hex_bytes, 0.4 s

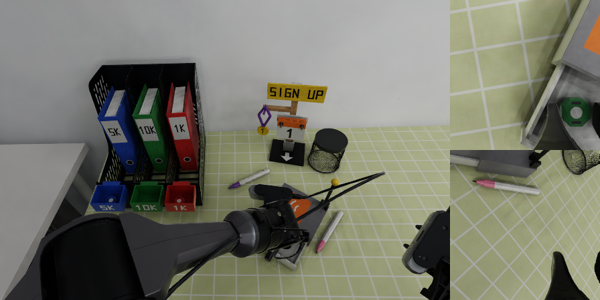R 305 429 171, -4 76 64, 59 -51 63, 32. L 78 569 248, 7 94 34, 98 0 -19, 32. Camera 591, -3 74 67, 100 5 0

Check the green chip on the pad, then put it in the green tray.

800800800800800800B168007FA8117EE7FF7EEC09
